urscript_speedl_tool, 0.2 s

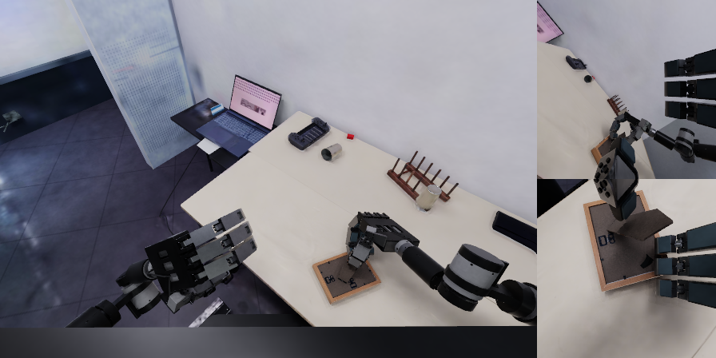R 262 740 325, -25 84 -48, -46 -54 -71, 56, tips -110 -60 135, -118 -123 137, -93 -141 133, -70 -161 129. L -70 549 253, 61 50 61, 35 -87 36, 76, tips -112 55 138, -130 139 134, -107 160 134, -81 179 130. Base. Camera 812, 0 76 65, 100 -1 0

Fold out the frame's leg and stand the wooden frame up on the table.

speedl(in_tool([0.001, 0.000, 0.002, 0.00, 0.00, 0.00]), a=5) # right
rq_move(229) # right
set_thumb([-0.002, -0.054, -0.042]) # right
set_index([0.137, 0.176, -0.084]) # right
set_middle([0.128, 0.176, -0.083]) # right
set_ring([0.121, 0.180, -0.077]) # right
speedl(in_tool([0.000, 0.000, 0.000, 0.00, 0.00, 0.00]), a=5) # left
rq_move(87) # left
set_thumb([0.000, 0.000, 0.000]) # left
set_index([0.000, 0.000, 0.000]) # left
set_middle([0.000, 0.000, 0.000]) # left
set_ring([0.000, 0.000, 0.000]) # left
set_base([0.000, 0.000, 0.00])
